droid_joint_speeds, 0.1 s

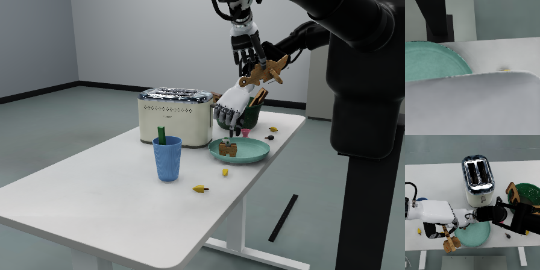R joints 78 -9 -5 69 -119 -6 24, 339 94 48, -33 21 -92, 7 98 20, 32, tips -45 121 184, -47 174 203, -49 123 148, -68 130 137, -88 137 128. L joints -111 60 11 -109 67 -33 -22, 258 93 254, -56 -25 -79, 48 -87 -7, 10, tips 37 118 189, 39 166 199, 43 125 148, 65 130 141, 85 134 133. Camera -102 1095 403, 46 -83 -31, -88 -48 0

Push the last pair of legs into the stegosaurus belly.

[0.24, 0.22, -0.27, -0.46, -0.55, -0.41, 0.34, 0.59, 0.000, 0.000, 0.000, 0.000, 0.000, 0.000, 0.000, 0.000, 0.000, 0.000, 0.000, 0.000, 0.000, 0.000, 0.000, 0.00, 0.00, 0.00, 0.00, 0.00, 0.00, 0.00, 1.00, 0.000, 0.000, 0.000, 0.000, 0.000, 0.000, 0.000, 0.000, 0.000, 0.000, 0.000, 0.000, 0.000, 0.000, 0.000]
